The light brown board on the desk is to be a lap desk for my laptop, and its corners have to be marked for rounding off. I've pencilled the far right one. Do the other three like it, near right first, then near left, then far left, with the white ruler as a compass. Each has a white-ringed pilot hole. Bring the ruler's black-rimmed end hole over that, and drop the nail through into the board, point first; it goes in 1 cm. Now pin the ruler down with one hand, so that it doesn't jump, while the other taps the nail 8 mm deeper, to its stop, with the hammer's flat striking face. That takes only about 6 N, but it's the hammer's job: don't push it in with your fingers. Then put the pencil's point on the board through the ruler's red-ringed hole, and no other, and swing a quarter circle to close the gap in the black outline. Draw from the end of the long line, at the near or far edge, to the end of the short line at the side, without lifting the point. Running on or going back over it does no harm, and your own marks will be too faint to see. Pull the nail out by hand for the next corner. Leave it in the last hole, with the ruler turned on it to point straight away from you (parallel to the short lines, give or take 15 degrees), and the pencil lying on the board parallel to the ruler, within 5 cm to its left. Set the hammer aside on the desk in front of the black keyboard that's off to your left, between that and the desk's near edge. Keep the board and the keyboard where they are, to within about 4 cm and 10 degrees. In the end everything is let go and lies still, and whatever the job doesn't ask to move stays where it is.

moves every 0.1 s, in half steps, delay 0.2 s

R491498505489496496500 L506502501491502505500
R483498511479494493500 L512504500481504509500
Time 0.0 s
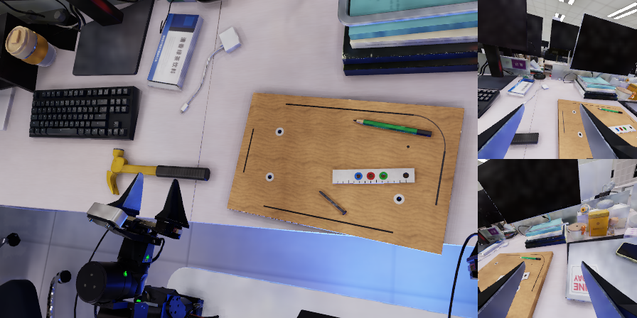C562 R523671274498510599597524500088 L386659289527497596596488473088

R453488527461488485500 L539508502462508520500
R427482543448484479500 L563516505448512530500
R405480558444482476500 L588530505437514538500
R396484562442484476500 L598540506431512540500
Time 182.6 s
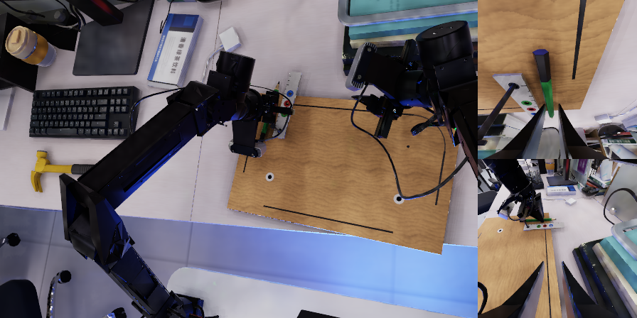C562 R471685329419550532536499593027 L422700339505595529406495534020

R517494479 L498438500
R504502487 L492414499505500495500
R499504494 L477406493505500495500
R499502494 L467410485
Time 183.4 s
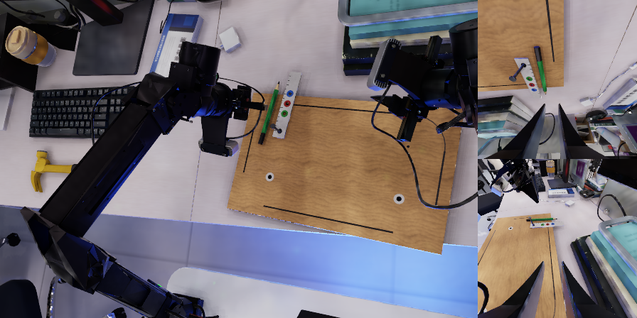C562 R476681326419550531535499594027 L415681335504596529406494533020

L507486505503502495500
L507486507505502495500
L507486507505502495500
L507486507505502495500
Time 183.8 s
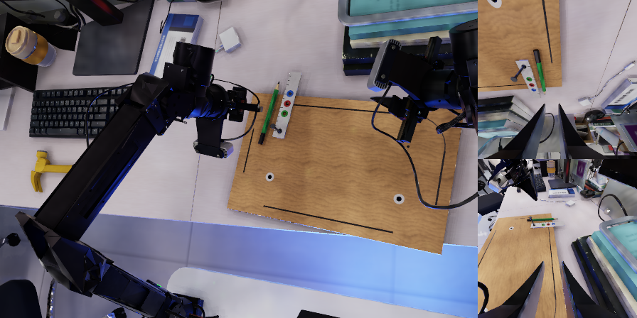C562 R476681326419550531535499594027 L414680334504596528406494534020

L507490505
L505492505
L503496504
hold
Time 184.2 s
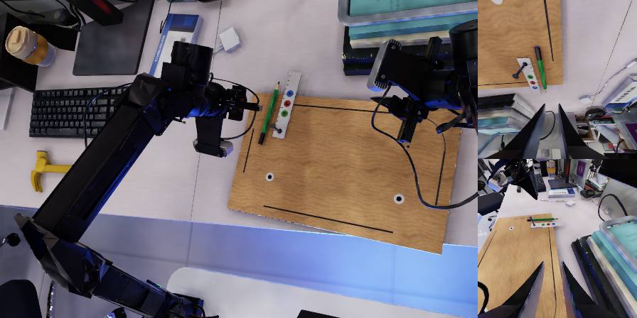C562 R476681326419550531535499594027 L415679335506595530406495534020

hold
hold
hold
hold
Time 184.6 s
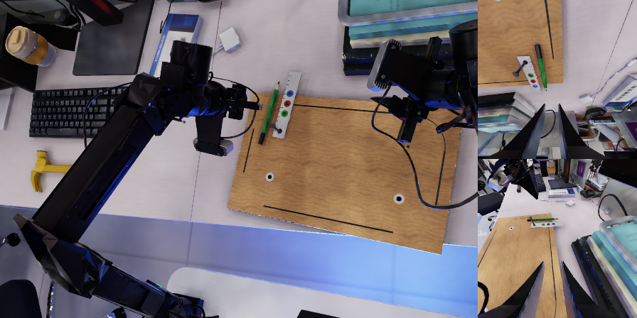C562 R476681326419550531535499594027 L415678335506595530406495535020

hold
hold
hold
hold
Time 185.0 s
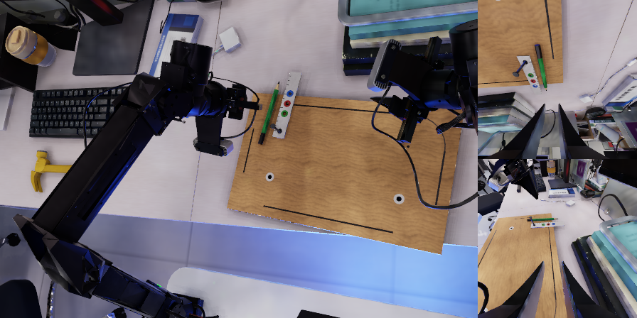C562 R476681326419550531535499594027 L415678335506595530406495535020

hold
hold
hold
hold
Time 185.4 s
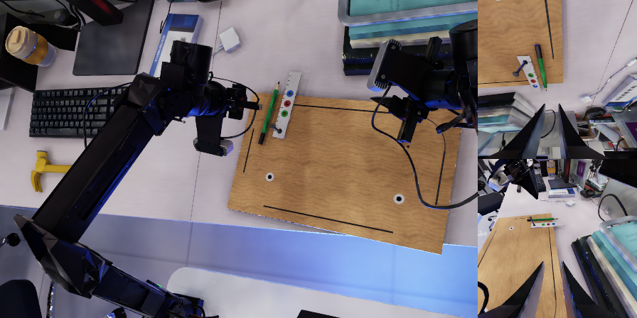C562 R476681326419550531535499594027 L415678335506595530406495535020

hold
hold
hold
hold
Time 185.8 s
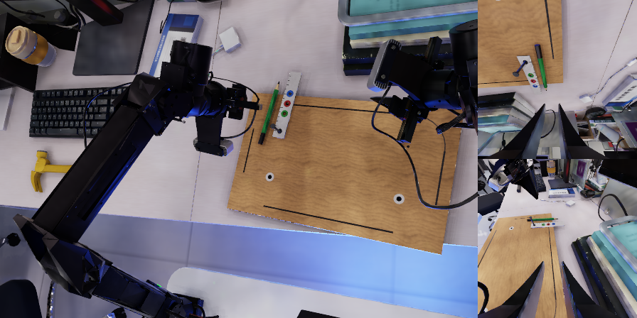C562 R476681326419550531535499594027 L415678335506595530406495535020

done
